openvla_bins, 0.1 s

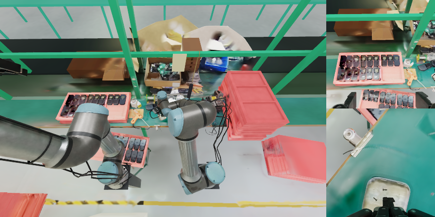R -8 64 1262, 0 53 85, -62 -66 42, 2. L -540 -128 488, 0 5 100, 100 1 0, 88. Camera 1126, -1 -53 -85

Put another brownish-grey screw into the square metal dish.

129 128 128 129 128 127 0 128 128 128 128 128 128 255
